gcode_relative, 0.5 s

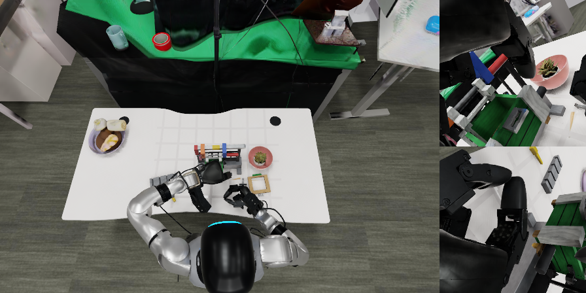R 211 -20 106, -8 99 -13, 100 7 -4, 0, tips -7 85 123, 3 94 122, -44 50 62. L 288 17 164, 26 1 -96, 5 100 2, 95, tips -20 -28 124, -24 -141 124, -52 -47 58. Camera 1 3 1077, 42 -2 -91, -8 -100 -2

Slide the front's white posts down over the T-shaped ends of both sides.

T2 G91 G1 X19.6 Y-8.1 Z19.7 A3.5 B-4.7 C-2.5 S30.3
T2 M100 (thumb) 4.0 -27.8 3.3
T2 M100 (index) 6.4 22.6 2.5
